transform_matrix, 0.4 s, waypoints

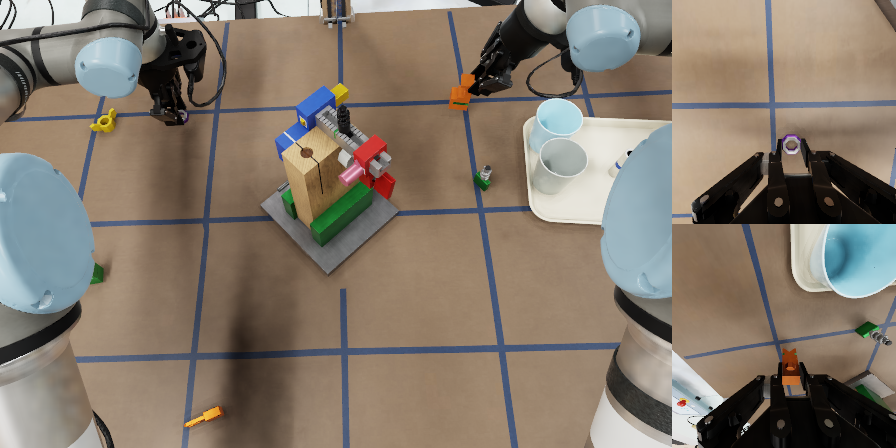R 767 -254 86, 6 37 -93, -98 18 1, 28. L 763 300 40, -1 0 -100, -100 0 1, 31. Camera 170 -22 809, 41 3 -91, -2 -100 -4
right matrix: -0.171 -0.984 0.059 0.767 -0.911 0.180 0.371 -0.254 -0.376 0.009 -0.927 0.086; gripper: 0.028
left matrix: 0.000 -1.000 -0.007 0.763 -1.000 0.000 -0.004 0.300 0.004 0.007 -1.000 0.040; gripper: 0.031

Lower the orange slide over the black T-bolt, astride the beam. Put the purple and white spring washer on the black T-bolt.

right matrix: -0.628 -0.763 -0.152 0.728 -0.725 0.503 0.470 -0.204 -0.283 0.406 -0.869 0.196; gripper: 0.000
left matrix: 0.184 -0.982 0.038 0.702 -0.978 -0.187 -0.088 0.251 0.093 -0.021 -0.995 0.130; gripper: 0.000
